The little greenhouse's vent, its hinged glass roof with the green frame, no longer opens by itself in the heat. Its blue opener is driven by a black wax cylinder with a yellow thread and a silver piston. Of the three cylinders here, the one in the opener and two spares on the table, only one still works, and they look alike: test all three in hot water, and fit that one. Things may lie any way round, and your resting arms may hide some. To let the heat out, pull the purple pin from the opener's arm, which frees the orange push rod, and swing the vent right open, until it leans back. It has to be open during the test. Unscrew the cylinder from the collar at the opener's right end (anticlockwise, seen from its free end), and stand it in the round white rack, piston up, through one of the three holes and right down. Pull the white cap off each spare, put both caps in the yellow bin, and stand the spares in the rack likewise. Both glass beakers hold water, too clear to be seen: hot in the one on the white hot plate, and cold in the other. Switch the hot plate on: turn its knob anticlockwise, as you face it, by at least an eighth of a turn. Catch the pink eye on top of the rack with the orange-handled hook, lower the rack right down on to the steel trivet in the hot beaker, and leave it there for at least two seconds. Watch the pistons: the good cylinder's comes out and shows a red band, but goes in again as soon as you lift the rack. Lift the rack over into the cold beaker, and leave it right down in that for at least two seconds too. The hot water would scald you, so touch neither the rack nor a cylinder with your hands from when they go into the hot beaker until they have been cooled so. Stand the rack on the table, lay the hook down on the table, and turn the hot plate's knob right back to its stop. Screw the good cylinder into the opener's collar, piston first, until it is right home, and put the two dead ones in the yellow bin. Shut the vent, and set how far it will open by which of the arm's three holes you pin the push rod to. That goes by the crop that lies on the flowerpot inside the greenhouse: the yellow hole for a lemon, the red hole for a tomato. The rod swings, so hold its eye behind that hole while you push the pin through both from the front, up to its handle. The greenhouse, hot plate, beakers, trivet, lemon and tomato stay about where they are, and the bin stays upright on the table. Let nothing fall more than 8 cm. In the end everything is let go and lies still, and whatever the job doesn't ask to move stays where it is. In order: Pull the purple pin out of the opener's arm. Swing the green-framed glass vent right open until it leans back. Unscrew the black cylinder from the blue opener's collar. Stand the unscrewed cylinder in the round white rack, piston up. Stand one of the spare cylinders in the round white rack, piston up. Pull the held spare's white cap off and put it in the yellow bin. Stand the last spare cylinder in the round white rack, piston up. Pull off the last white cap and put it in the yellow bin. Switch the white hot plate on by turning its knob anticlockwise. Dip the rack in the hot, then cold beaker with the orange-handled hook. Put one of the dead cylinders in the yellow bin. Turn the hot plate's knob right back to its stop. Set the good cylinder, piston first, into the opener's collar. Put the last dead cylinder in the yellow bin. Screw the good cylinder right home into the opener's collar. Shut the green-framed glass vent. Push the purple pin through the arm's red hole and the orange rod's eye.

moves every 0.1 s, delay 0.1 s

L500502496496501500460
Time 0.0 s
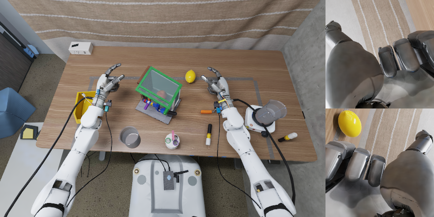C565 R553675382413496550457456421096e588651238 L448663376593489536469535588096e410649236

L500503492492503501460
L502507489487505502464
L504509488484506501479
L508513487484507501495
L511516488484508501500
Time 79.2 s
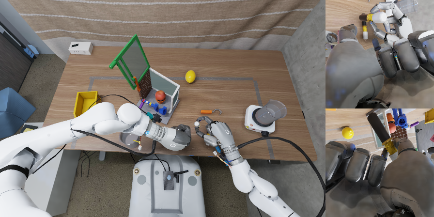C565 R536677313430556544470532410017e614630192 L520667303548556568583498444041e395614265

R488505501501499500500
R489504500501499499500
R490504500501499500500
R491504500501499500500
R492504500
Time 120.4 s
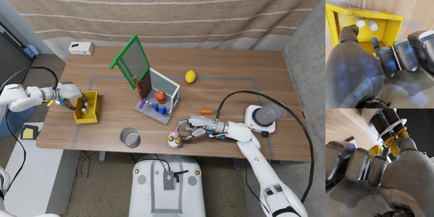C565 R519690306426549454552499415025e594649236 L384687344468595500544515588035e383610247

R513493509 L468477502498492505500
R512494508 L467477503498492505500
R515493504500502497519 L468476501499492504500
R518492501500504494519 L470475498499492504500
R520491498500505494509 L469476496498492504500
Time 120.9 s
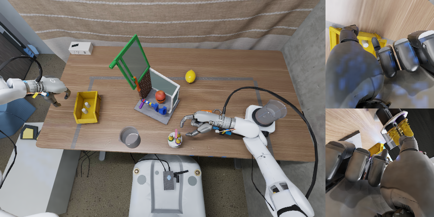C565 R526686309426551456550497414038e598646236 L369677344461591491530522593035e382605248

R526496499501507491500 L469476497499492504500
R532503501503511487500 L469477496499492503500
R535509503505512486500 L481486497500495502500
R533514503505511487500 L494494500
R521511501503507492500
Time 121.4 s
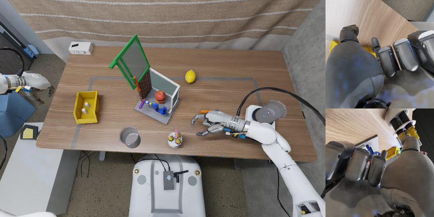C565 R540687311432567470534494406042e610638222 L357668342457589485518525595035e381600249

R521511502504507493500
R527515505506508490500
R526513504505507492500
R526511504506507492500
R530513504507508491500
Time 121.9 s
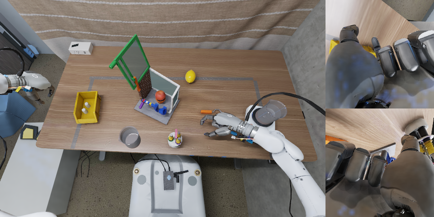C565 R551694314440579485522498402042e614635214 L357668342457589485518525595035e381600249

R528511503506507492500
R530510502506506492500
R533509503508507491500
R530508502507507492500
R529506501507506492500
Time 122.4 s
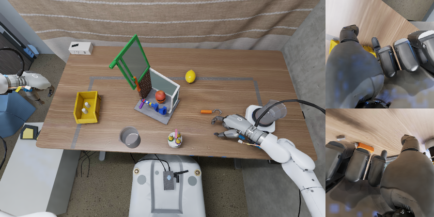C565 R566700316453588502511508401042e615632206 L357668342457589485518525595035e381600249

R533505501509506491500e503492482
R530504501508506492500e503493485
R531504497507505491500
R534501498509505490500
R528500498507505493500
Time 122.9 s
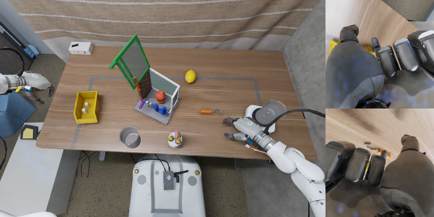C565 R582702316469593519505522403042e616630197 L357668342457589485518525595035e381600249

R528499497508504492500
R533497496511504489500
R526497496507504492500
R525495494508504492500
R531492495511503488500
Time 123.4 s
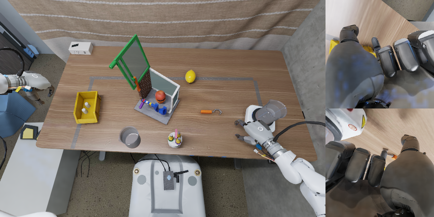C565 R596701315486593535503536407042e614628189 L357668342457589485518525595035e381600249

R534491492512503486500
R532489491512503486500
R527489489512502486500
R525489488512501485500
R521489488511500485500
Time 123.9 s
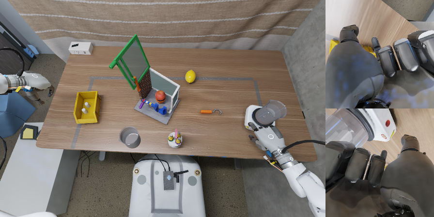C565 R611697312511583554513553416042e612626179 L357668342457589485518525595035e381600249

R519490488510499485500
R515492488510498485500
R513494488510498484500
R510497488509497484500
R507500488507496484500
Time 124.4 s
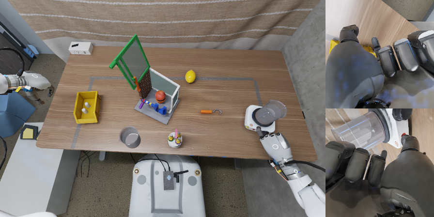C565 R619692307530565569533561428042e608625173 L357668342457589485518525595035e381600249

R507504489506495484500
R507506490506494484500
R507509491505494484500
R507510493504494484500
R508513496503493483500
